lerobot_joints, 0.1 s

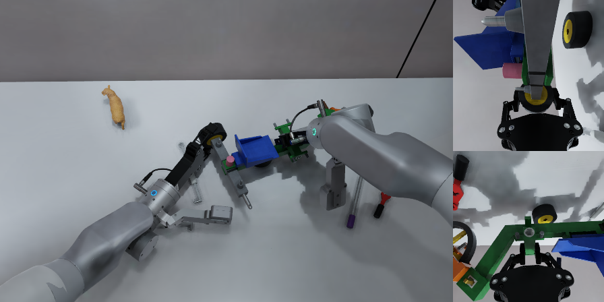R joints 91 20 -106 -63 -55 -41 22, 610 -46 101, 41 28 -87, -39 91 11, 16. L joints -61 39 104 -67 11 2 37, 613 118 85, 82 -57 -2, -1 2 -100, 56. Camera 110 81 1052, 44 0 -90, 1 -100 0
{"right_j1.pos": 90.7, "right_j2.pos": 20.4, "right_j3.pos": -106.4, "right_j4.pos": -62.7, "right_j5.pos": -55.2, "right_j6.pos": -41.1, "right_j7.pos": 22.1, "right_grip.pos": 23, "left_j1.pos": -60.9, "left_j2.pos": 39.0, "left_j3.pos": 104.1, "left_j4.pos": -67.4, "left_j5.pos": 11.0, "left_j6.pos": 1.8, "left_j7.pos": 37.2, "left_grip.pos": 79}

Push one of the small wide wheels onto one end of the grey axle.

{"right_j1.pos": 90.7, "right_j2.pos": 20.4, "right_j3.pos": -106.4, "right_j4.pos": -62.7, "right_j5.pos": -55.2, "right_j6.pos": -41.1, "right_j7.pos": 22.1, "right_grip.pos": 0, "left_j1.pos": -60.8, "left_j2.pos": 38.9, "left_j3.pos": 104.2, "left_j4.pos": -67.6, "left_j5.pos": 11.1, "left_j6.pos": 1.4, "left_j7.pos": 37.3, "left_grip.pos": 63}
